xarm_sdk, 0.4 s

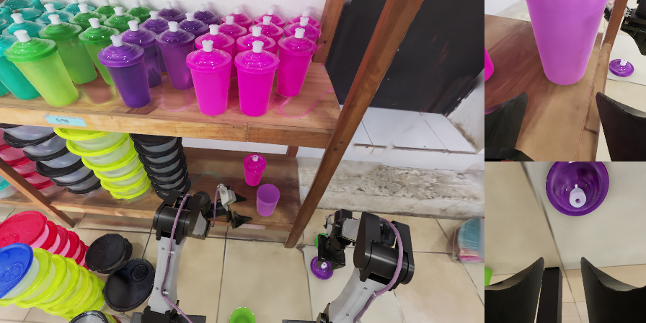R 232 -309 -70, 1 0 -100, -19 -98 0, 45. L 406 6 32, 27 -96 -1, -96 -27 1, 87. Camera -55 33 849, 66 0 -75, 4 -100 3
right.set_servo_cartesian([232.4, -309.0, -69.9, -179.7, -0.7, -10.7])
right.set_gripper_position(444)
left.set_servo_cartesian([405.7, 6.2, 32.0, 114.1, -89.2, -8.6])
left.set_gripper_position(848)

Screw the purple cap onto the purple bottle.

right.set_servo_cartesian([259.6, -331.7, -117.8, -179.8, 2.0, -5.7])
right.set_gripper_position(452)
left.set_servo_cartesian([402.2, 5.4, 28.9, 117.6, -88.7, -12.5])
left.set_gripper_position(850)
